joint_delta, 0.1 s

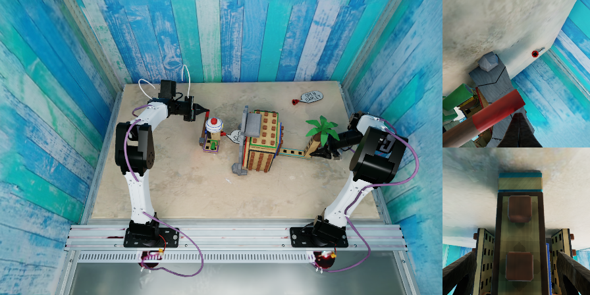R joints -24 115 78 -67 -44 70, 339 -328 69, 13 70 -70, -99 17 -1, 60. L joints -6 123 94 -23 54 -89, 494 111 126, 26 -85 -46, 79 -10 61, 0. Camera -152 25 943, 49 2 -87, 0 -100 -2

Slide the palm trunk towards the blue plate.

R499501500491500498501 L494515495529480501500
